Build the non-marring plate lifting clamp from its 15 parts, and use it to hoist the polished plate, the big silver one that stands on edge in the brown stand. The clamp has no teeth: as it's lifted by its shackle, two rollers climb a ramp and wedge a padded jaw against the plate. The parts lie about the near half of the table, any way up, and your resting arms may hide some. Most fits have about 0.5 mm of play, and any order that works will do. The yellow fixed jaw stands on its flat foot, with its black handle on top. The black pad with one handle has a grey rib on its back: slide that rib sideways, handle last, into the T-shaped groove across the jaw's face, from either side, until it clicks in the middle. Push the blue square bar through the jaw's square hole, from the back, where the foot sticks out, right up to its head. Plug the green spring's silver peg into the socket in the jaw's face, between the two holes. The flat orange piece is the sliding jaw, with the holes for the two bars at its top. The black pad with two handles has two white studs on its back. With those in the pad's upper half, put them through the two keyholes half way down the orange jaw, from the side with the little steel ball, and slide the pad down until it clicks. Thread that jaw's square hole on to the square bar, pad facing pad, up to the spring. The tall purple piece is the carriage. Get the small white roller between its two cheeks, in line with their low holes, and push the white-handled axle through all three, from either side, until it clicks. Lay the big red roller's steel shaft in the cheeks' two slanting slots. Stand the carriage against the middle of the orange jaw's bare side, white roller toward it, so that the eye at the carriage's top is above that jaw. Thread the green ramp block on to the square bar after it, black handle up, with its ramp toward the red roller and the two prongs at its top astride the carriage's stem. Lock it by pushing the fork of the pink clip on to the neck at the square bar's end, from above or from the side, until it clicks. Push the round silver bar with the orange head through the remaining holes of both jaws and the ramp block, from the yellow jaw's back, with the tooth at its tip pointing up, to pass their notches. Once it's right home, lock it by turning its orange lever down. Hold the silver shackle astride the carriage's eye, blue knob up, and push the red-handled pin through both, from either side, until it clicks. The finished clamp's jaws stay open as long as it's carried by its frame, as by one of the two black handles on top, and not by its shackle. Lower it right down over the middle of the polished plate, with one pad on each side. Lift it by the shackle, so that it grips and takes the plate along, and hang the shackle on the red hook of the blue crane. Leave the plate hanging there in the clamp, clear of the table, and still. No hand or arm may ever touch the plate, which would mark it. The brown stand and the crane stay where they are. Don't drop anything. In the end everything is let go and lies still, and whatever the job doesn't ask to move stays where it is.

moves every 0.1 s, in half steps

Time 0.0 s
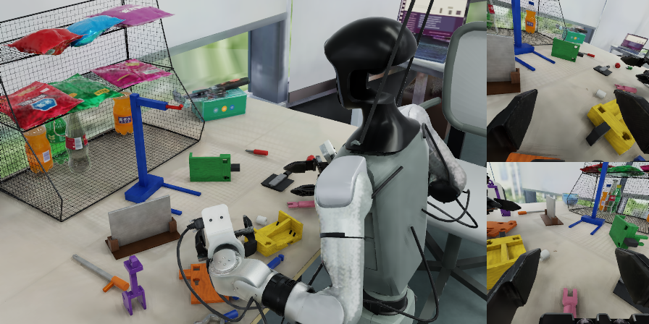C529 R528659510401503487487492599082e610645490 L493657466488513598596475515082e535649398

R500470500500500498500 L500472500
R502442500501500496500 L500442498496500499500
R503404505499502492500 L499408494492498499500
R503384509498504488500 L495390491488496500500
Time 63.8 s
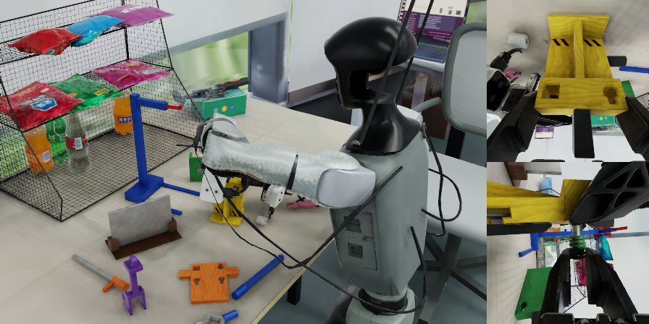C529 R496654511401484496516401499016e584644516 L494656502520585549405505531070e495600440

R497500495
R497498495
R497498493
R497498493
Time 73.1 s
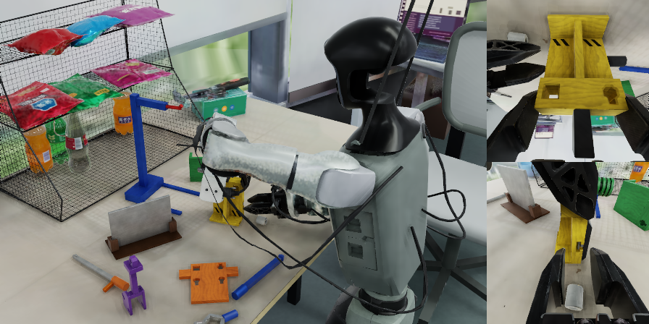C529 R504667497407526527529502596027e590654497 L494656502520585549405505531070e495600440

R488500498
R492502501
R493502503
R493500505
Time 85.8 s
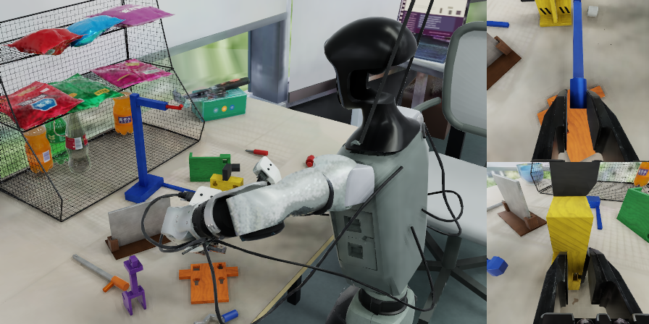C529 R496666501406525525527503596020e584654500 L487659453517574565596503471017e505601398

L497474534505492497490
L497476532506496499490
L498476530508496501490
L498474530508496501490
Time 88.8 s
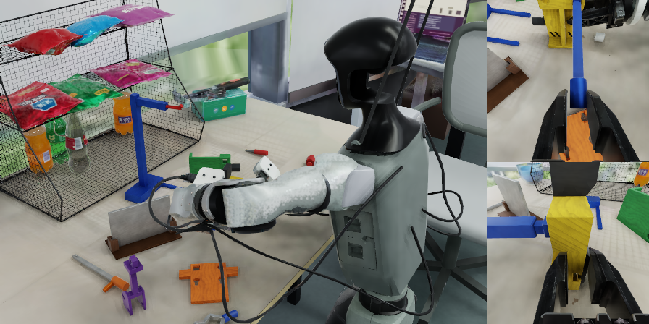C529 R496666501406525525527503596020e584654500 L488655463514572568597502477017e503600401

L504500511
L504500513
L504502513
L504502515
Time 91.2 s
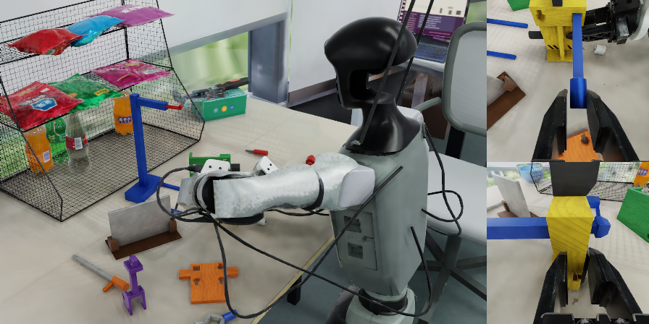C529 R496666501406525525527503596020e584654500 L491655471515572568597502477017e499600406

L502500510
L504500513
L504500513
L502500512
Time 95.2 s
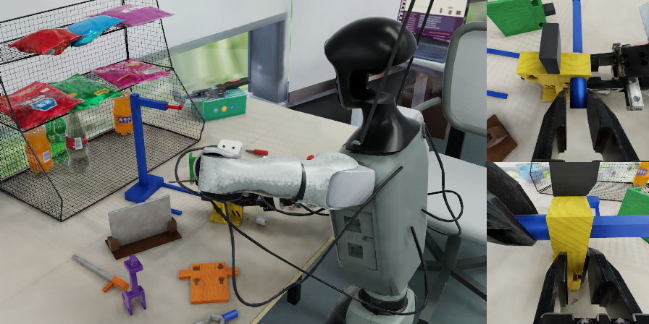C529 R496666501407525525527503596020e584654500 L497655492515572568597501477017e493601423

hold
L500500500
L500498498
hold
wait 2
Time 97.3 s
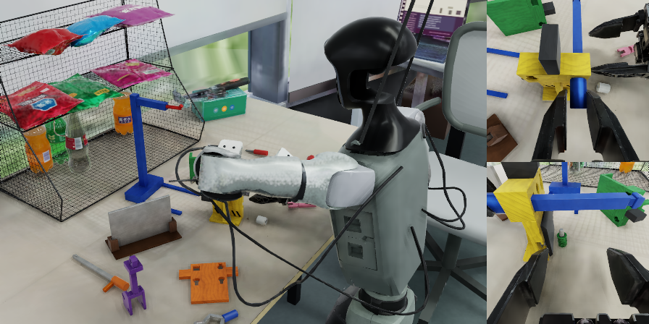C529 R510666510411536529531502595069e595649504 L497655492515572567597501477017e493601423

R537500574491506480518
R541490575491506480507
R540480571490504482500
R547454562490496482500
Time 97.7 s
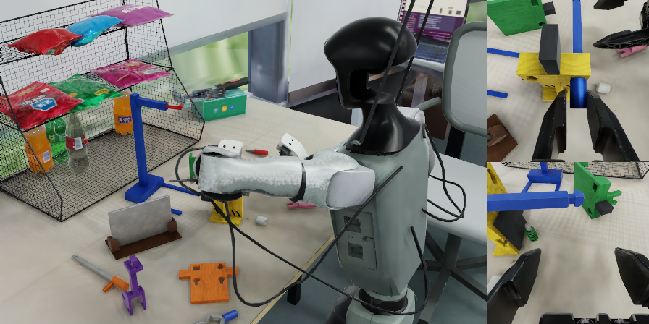C529 R517664522416547528533503594081e599642511 L497655492515572567597501477017e493601423

R553426554490488482500
R549406521494478485500
R544398492496470487500
R524430485497480493500
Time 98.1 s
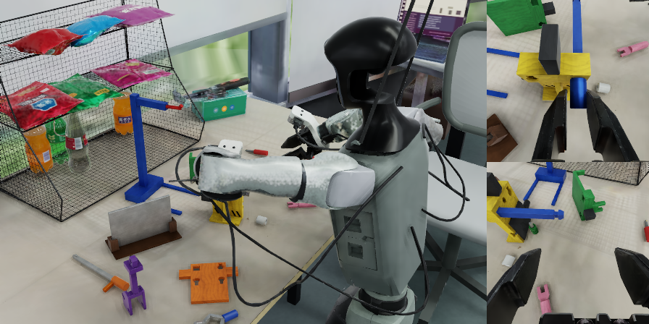C529 R525650525419556515520502598081e604629519 L497655492515572567597501477017e493601423

R511464496498492498500
R501488504
R502492512
R502494512
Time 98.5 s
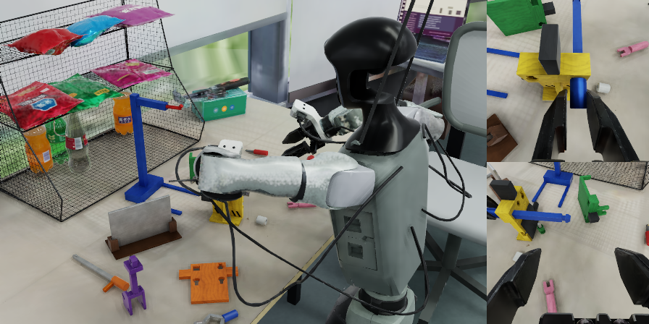C529 R525647524418556512517503599081e605626520 L497655492515572567597501477017e493601423

R502496512
R502500510
R503500509
R501500504
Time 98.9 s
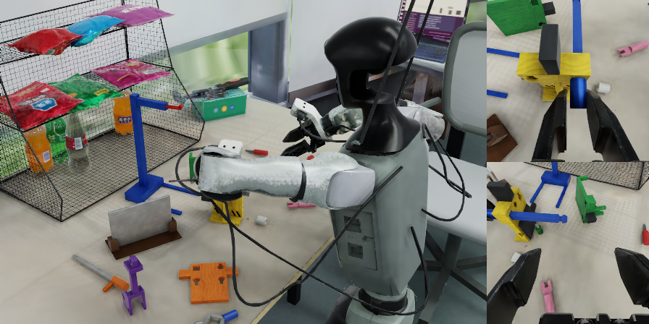C529 R526647525418556513518503598081e605626520 L497655492515572567597501477017e493601423

hold
hold
hold
R495508491500484500475 L498490486500502500490
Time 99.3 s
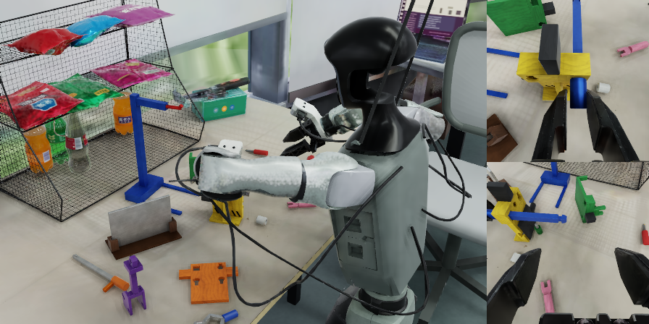C529 R526647525418556512517503599076e605626520 L497655492515572567597501477017e494601422

R491518480500466500475 L496480471500504500490
R489524476502458500485 L495484455500506500490
R488526474502456500500 L496494447500510502490
R488524474502454502500 L495498441500510502490
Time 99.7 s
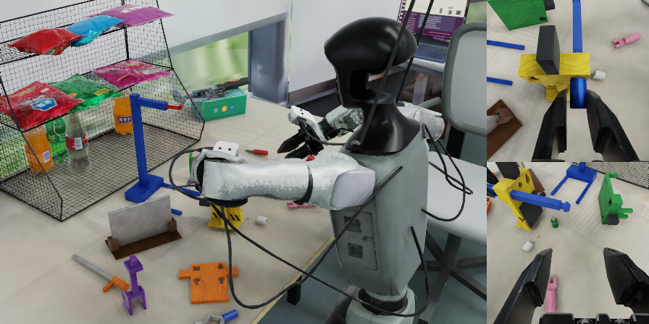C529 R524651520418557491492504600056e604626520 L495652484516572567597501475017e496599415

R488524474502452500500 L499500441500512500490
R488526474502452500500 L497504439500510500490
R488526472502452500500 L497506441500510500490
R490528470502454500500 L498504443500510500490
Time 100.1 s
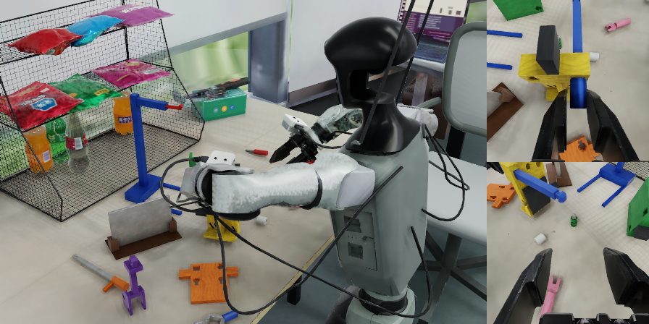C529 R522655516424556468464504593056e600626522 L493652473519572567596502471017e499599406

R490528470502452500500 L498504447500510500490
R491528468500452500500 L499504455500508500490
R493528469500452500500 L499504464498506500490
R495530469500452500500 L499504478
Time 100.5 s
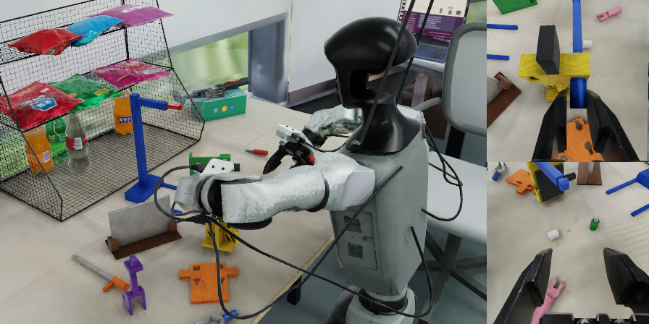C529 R520659511434556450442504581056e595628524 L493652466521572566594502467017e502599402

R493528469502452500500 L501504490
R493528469502452500500 L502504498
R494526471502454500500
R497520479502468500500
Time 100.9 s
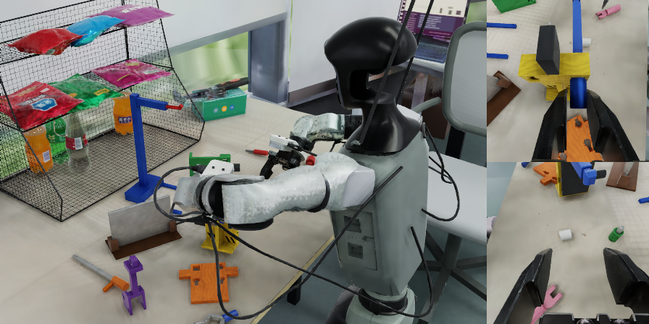C529 R519664506451556433420504560056e586632525 L493652465521573565594502467017e503599401

R498516484502478500500
R496510483500484502500
R492508483500486502500
R490506484502486502500
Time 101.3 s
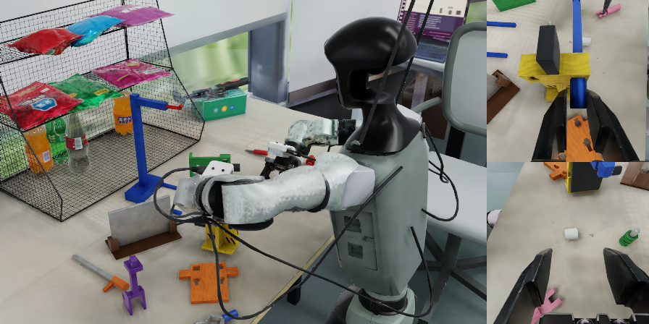C529 R518667504458556429415504553056e582634524 L493653465521573565594502467017e503599401

R490506484502486502500
R490506484502486502500
R494504487500490502500
R496500489499494504500
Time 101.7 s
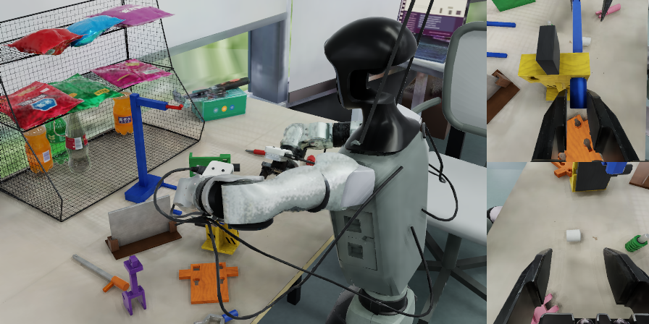C529 R518669502462556427413504549056e580635524 L493653465522573565594502467017e503599401

R495496493
R495494493
R497494493
R497494493
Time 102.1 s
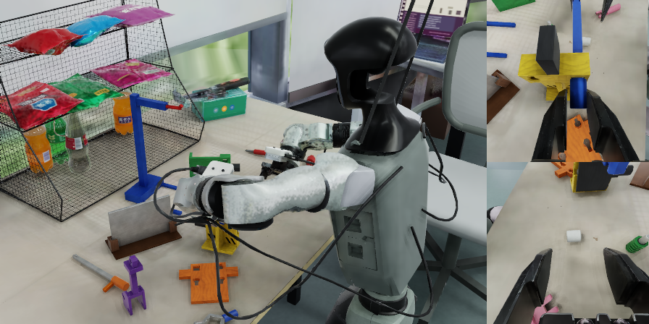C529 R518668502462556426412504548056e580635524 L493653465522573565594502467017e503599401

R497494495
R496496497
R496498497
hold
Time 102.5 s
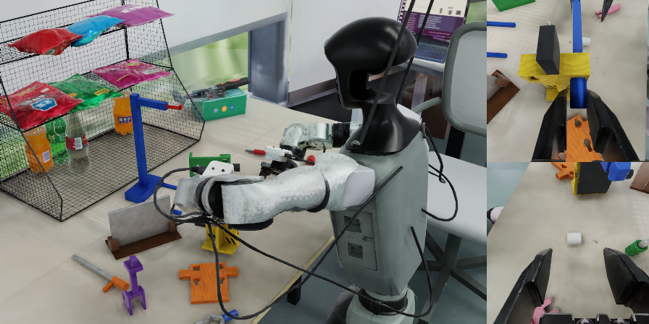C529 R517668501462555426412503547056e579635524 L493653465522573565594502467017e503599401

hold
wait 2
R494514489502496498487
R489524478505494497487
R491524480505496497493
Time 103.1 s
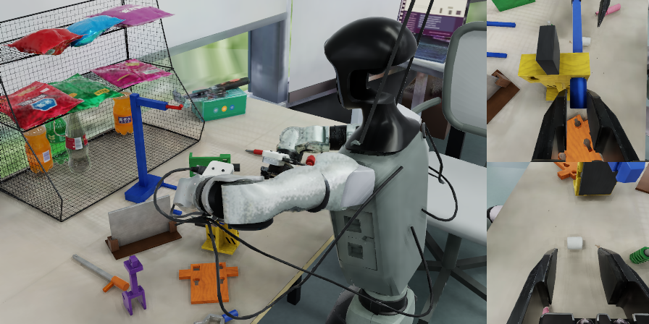C529 R516670499464556425411503545044e577636523 L493653465522573565594502467017e503599401

R492524485
R492522485
R492520483
R495514491
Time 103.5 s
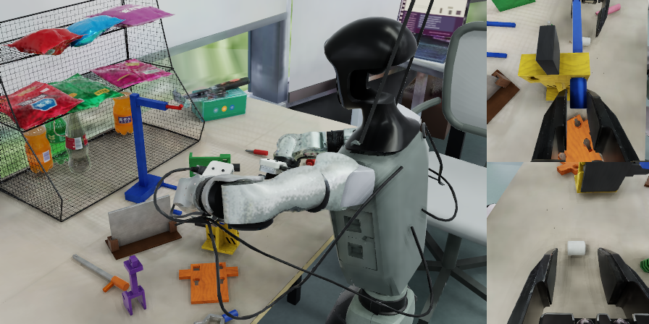C529 R515673496465557426411503545044e576638522 L493653465522573565594502467017e503599401

R497512491
R495512491
R495512491
R495512491
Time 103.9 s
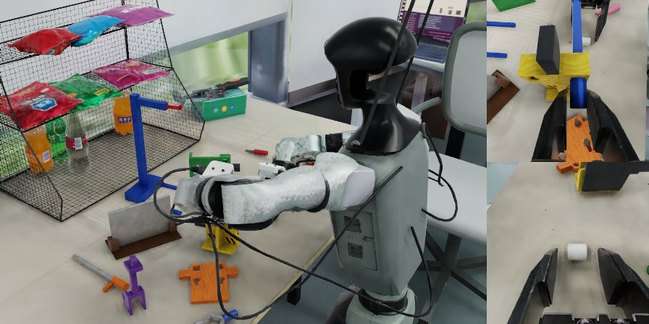C529 R514675494465557426411503545044e575639521 L493653465522573565594502467017e503599401

R495512491
R495510491
R499506496
hold
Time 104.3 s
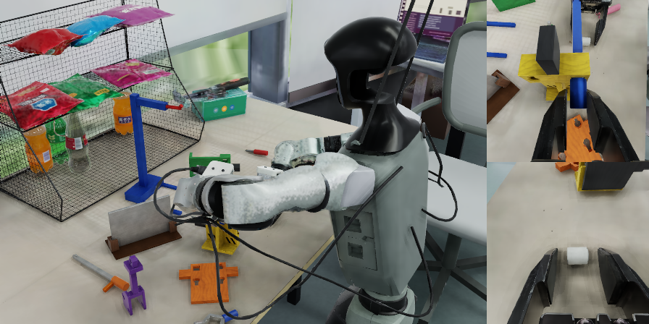C529 R513676493465557426411503545044e574640521 L493653465522573565594502467017e503599401

hold
hold
R500502500500500500460
R500502500500500500460
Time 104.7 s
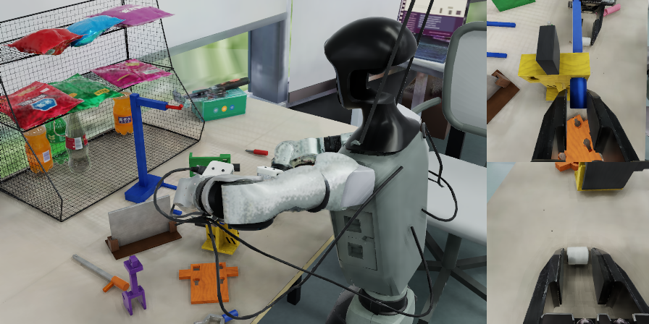C529 R513676493465557426411503545029e574640521 L493653465522573565594502467017e503599401

R500502500500500500471
R500500500500500500480
R500500500500500500480
R500500500500500500480
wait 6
R505480509502500498490
R510460518
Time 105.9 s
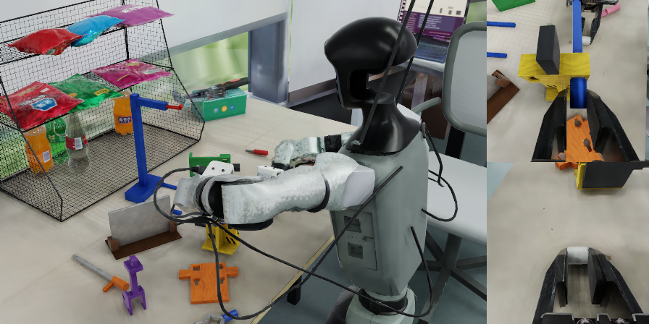C529 R514675494465559427411503545021e575639521 L493653465522573565594502467017e503599401

R510464544511502494490
R507478564520502489490
R507492564520504487490
R509500572524506485490
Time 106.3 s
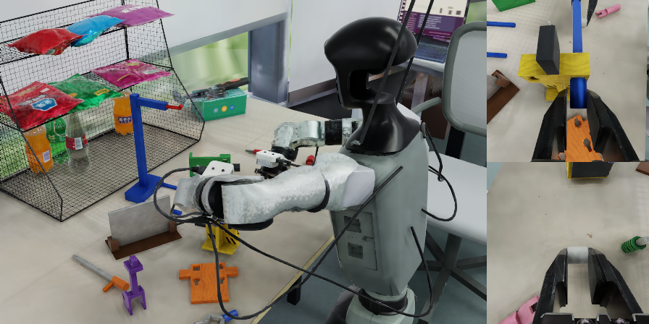C529 R515671504468568434411503546021e575633525 L493653465522573565594502467017e503599401

R513502577527506482490
R509500572526504486490
R513504575525506483490
R514504581527506484490
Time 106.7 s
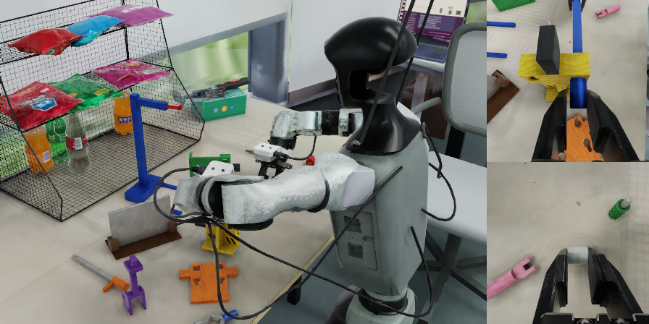C529 R516671514472578444412504548021e573629527 L493653465522573565594502467017e503599401

R511500576526504486490
R511500576527504484490
R513502579527506484490
R513502575524506485490
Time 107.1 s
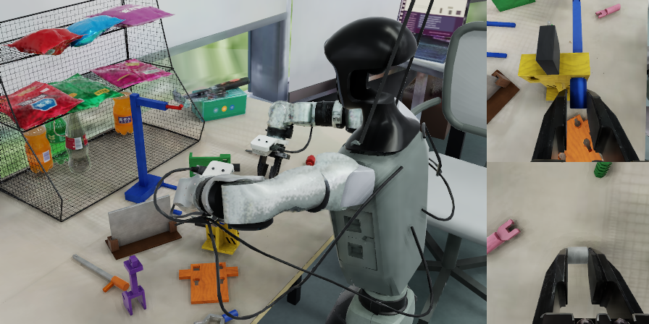C529 R517671529480589460414503551021e569625528 L493653465522573565594502467017e503599401

R515502565522504487490e485470506
R512500556520504489490e485472506
R509500546516504490490
R509502536509504491490
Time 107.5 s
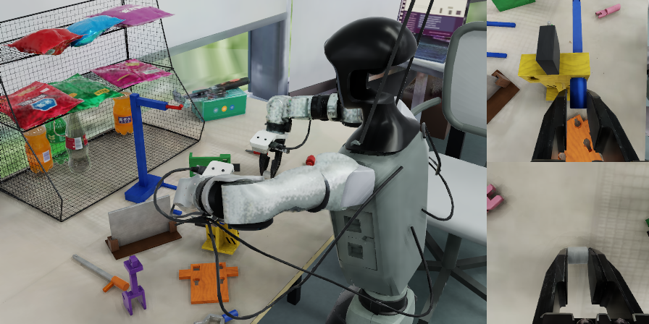C529 R519672537485594471415503552021e567621529 L493653465522573565594502467017e503599401

R506508527507504495490
R503512519505502497490
R502514514
R502508510
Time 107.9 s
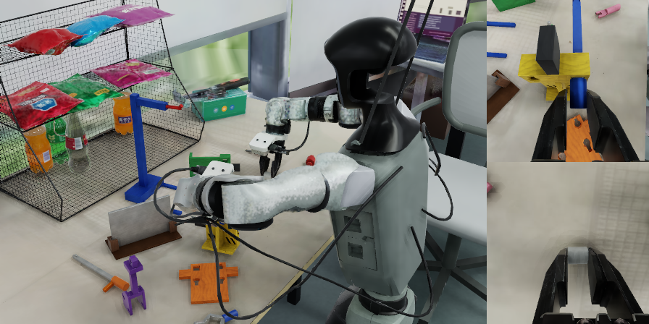C529 R520674539488595472415504552021e565622528 L493653465522573565594502467017e503599401

R501506508
R501510506
R503514509e498494502
R503510507e498492502
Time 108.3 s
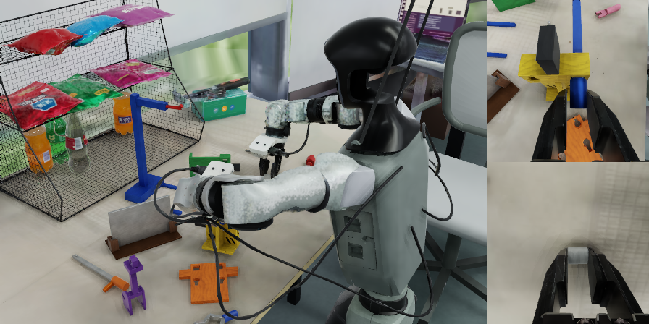C529 R519676540488596473415503552021e564622528 L493653465522573565594502467017e503599401

R504504503
R504500503
R503500505
R503500505
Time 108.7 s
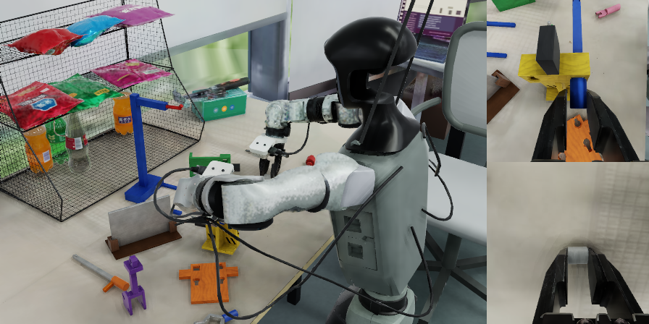C529 R519676540487596473415503552021e564621528 L493653465522573565594502467017e503599401

R503500505
hold
hold
hold
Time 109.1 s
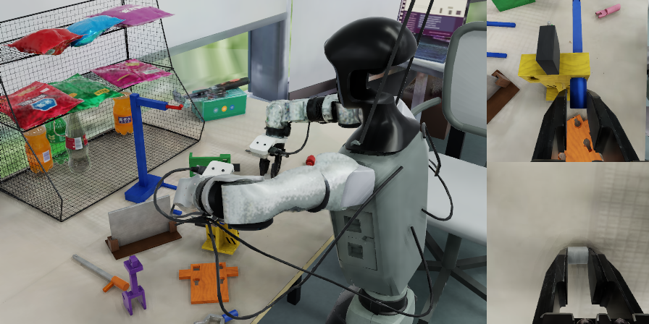C529 R520676540487595473415503552021e564621528 L493653465522573565594502467017e503599401

hold
hold
R500500500502500500516
R500500500502500500516
R500500500502500500513
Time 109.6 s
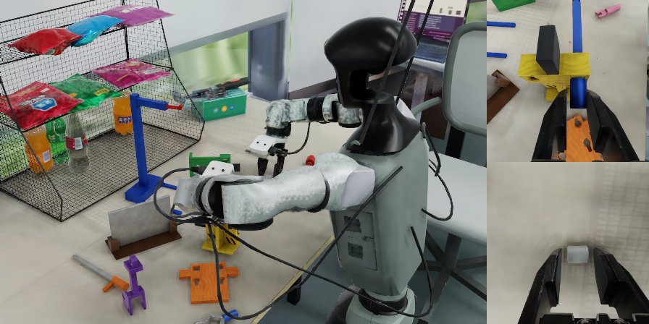C529 R520676541487596474415503553034e564621528 L493653465522573565594502467017e503599401

hold
hold
hold
hold
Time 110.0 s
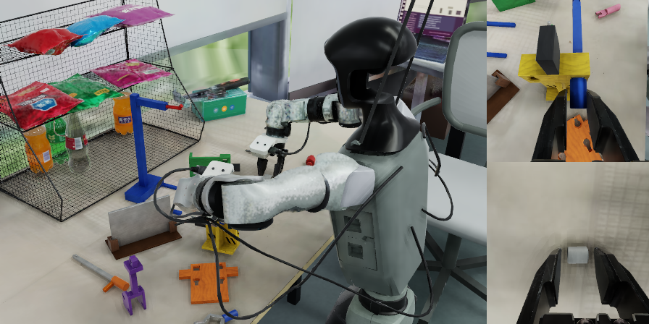C529 R520676540487596474415503553035e564621528 L493653465522573565594502467017e503599401

R504476503
R505452507498500502500
R495456491486506512516
R475470466474510524516
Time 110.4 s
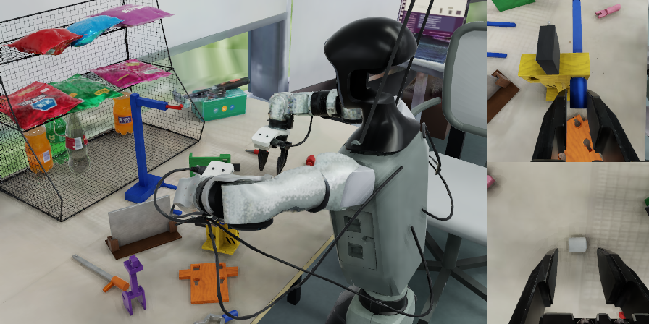C529 R520671541484594471416502555046e567619529 L493653465522573565594502467017e503599401

R469486453465514529509
R467486453465516531500
R465484452465516533500
R465482452467514533500
